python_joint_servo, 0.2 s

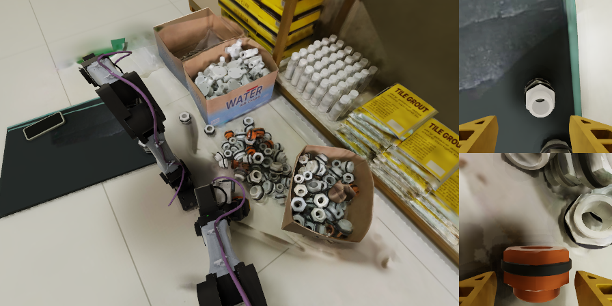R joints 81 95 42 -16 36 8, 148 63 37, 63 19 -75, 73 -47 49, 55. L joints 104 96 78 -62 5 28, -65 562 137, 5 20 -98, 97 -26 -1, 47. Camera 33 -87 784, 22 41 -89, 89 -46 1
right.servo_j([1.408, 1.654, 0.735, -0.283, 0.634, 0.145])
right.gripper.move(0.055)
left.servo_j([1.809, 1.667, 1.361, -1.086, 0.092, 0.489])
left.gripper.move(0.047)

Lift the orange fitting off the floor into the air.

right.servo_j([1.390, 1.655, 0.723, -0.263, 0.602, 0.137])
right.gripper.move(0.054)
